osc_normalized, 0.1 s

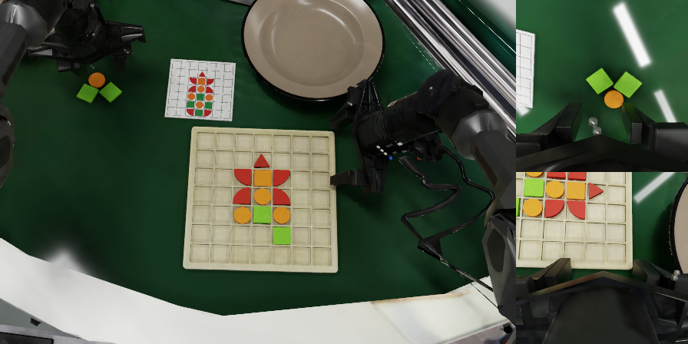R 372 -119 35, 2 47 -88, 99 12 9, 76. L 453 256 46, 10 -6 -99, -31 95 -8, 44. Camera -7 -1 865, 37 0 -93, 12 -99 5

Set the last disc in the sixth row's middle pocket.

[0.000, 0.000, 0.000, -0.003, -0.005, -0.002, -0.81, 0.010, 0.012, -0.001, 0.009, 0.000, -0.022, -0.02]
